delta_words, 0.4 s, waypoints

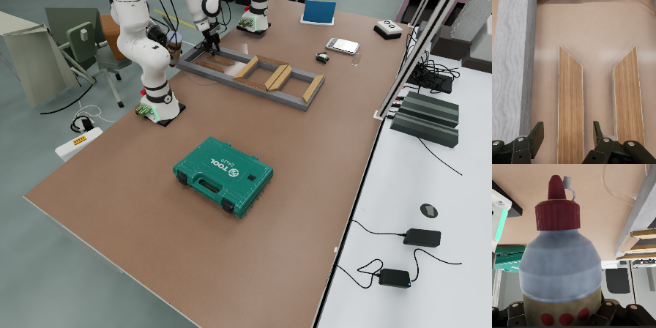R -376 666 1216, 73 41 -55, 60 0 80, 68. L -204 808 1495, 27 95 -15, -49 0 -87, 61. Camera 869, -1 80 60, 100 1 0

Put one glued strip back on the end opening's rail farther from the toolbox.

R right 0 close 38 L right 11 down 36 near 6 tipaway 0 close 1
